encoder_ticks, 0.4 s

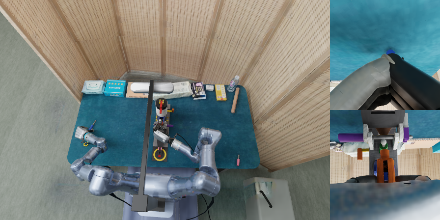R joints 76 -100 155 94 -69 -93 -286, 385 2 198, 91 2 -41, -1 100 3, 27, tips -9 103 116, -23 123 145, -29 85 92, -45 83 82, -60 78 70. L joints -15 -102 -55 -68 17 68 37, 391 544 40, 65 -17 -74, 24 97 -2, 32, tips -2 92 117, 16 118 144, 19 65 66, 34 65 59, 50 71 53. Camera -83 -48 1322, 46 2 -89, 5 -100 0
2918,915,3807,3120,1266,990,-1210,27,-9,103,116,-23,123,145,-29,85,92,-45,83,82,-60,78,70,1873,887,1418,1276,2245,2820,2475,32,-2,92,117,16,118,144,19,65,66,34,65,59,50,71,53

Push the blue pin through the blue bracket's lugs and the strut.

2918,915,3807,3120,1266,990,-1210,0,-10,102,117,-23,123,145,-29,85,92,-45,83,82,-60,78,70,1876,891,1436,1281,2244,2826,2474,30,-2,92,117,16,118,144,19,65,66,34,65,59,50,71,53
